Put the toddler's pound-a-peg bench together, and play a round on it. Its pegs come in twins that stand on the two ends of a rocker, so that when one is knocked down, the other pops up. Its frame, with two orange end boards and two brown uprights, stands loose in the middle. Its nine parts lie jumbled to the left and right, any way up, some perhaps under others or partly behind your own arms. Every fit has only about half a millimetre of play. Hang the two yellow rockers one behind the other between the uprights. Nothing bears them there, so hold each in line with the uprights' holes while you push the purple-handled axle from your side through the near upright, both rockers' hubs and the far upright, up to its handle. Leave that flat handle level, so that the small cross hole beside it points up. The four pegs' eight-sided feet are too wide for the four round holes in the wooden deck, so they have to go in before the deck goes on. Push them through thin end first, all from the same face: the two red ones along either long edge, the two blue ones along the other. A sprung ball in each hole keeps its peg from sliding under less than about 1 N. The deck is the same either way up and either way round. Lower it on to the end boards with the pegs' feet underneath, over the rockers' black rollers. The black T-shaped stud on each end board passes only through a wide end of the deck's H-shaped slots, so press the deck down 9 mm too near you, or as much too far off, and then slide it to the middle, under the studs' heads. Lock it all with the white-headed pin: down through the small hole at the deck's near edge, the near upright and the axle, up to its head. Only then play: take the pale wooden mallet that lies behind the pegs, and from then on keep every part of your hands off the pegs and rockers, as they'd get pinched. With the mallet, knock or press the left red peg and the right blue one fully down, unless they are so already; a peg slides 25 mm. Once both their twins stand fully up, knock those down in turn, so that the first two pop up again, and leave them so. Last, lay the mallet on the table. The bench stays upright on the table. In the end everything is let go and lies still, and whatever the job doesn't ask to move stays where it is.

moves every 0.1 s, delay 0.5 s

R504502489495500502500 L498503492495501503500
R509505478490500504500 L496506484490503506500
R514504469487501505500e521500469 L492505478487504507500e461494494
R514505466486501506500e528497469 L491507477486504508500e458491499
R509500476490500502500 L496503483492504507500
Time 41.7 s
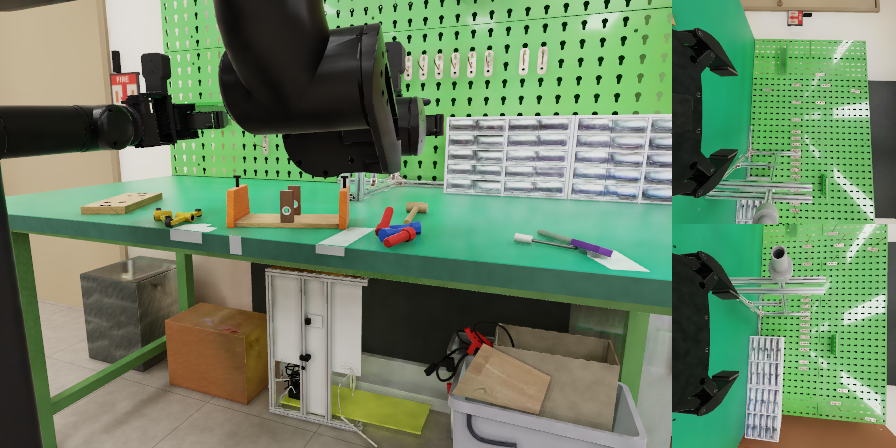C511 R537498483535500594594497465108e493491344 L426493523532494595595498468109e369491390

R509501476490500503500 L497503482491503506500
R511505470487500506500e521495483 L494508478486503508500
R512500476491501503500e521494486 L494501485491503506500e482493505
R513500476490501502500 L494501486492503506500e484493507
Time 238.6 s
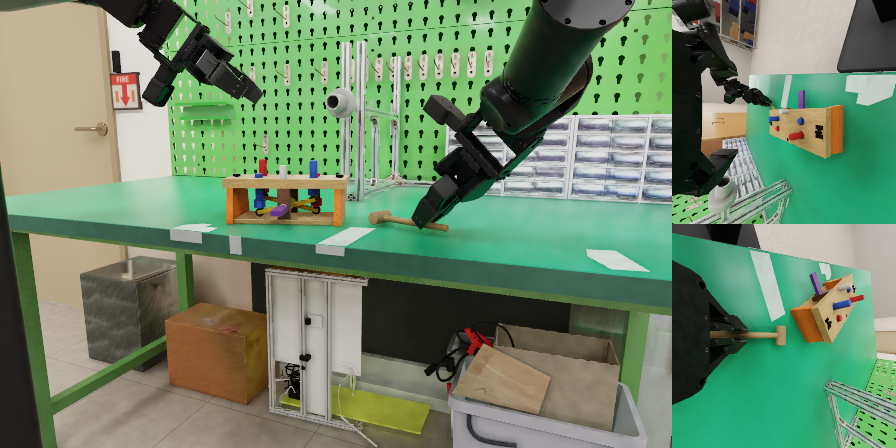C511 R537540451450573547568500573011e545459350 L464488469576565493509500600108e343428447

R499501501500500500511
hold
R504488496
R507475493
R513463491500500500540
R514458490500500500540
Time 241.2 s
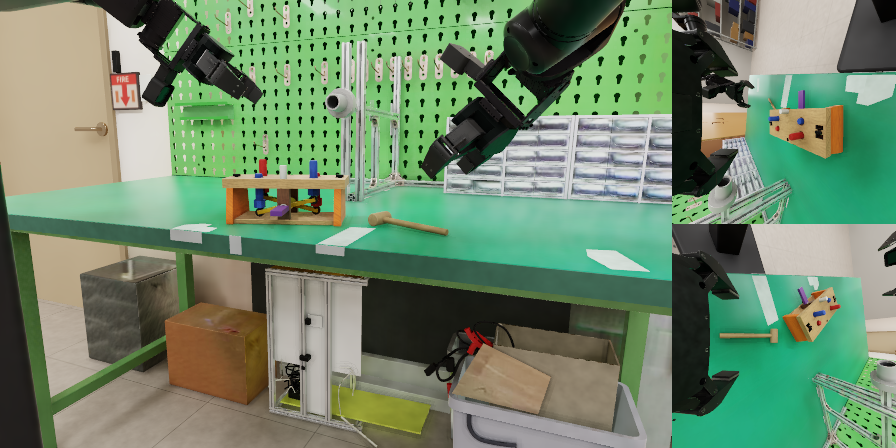C511 R542521446450573547568500573108e552449340 L464488469576565493509500600108e343428447

done
